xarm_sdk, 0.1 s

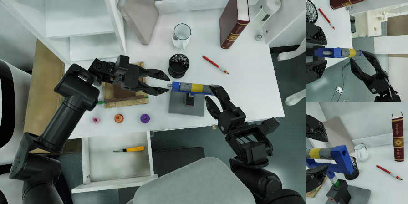R 373 -180 240, 84 25 -49, -53 11 -84, 52. L 419 -33 230, -19 -92 -34, -98 20 0, 32. Camera 201 41 1003, 20 -2 -98, -10 -99 0
right.set_servo_cartesian([372.7, -179.8, 239.7, -120.0, 13.1, -80.6])
right.set_gripper_position(477)
left.set_servo_cartesian([418.7, -32.5, 229.6, 179.5, -70.3, -101.1])
left.set_gripper_position(294)

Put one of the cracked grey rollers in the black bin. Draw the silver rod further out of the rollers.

right.set_servo_cartesian([376.5, -180.4, 237.4, -120.0, 13.2, -80.7])
right.set_gripper_position(481)
left.set_servo_cartesian([418.7, -32.5, 229.6, 179.5, -70.3, -101.2])
left.set_gripper_position(292)
